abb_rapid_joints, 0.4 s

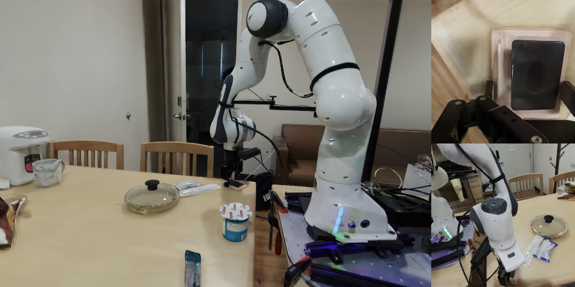R joints -32 27 -11 -141 24 167 -34, 313 -337 6, 0 0 -100, 50 87 0, 78. Camera 252 618 420, 14 -96 -23, -99 -15 2
MoveAbsJ [-31.7,27.4,-11.1,-140.8,24.1,166.8,-34.3], vmax, fine, tool0;
g_MoveTo 77.8;

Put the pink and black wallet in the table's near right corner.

MoveAbsJ [-31.6,27.1,-11.2,-141.2,24.0,166.8,-34.3], vmax, fine, tool0;
g_MoveTo 37.0;
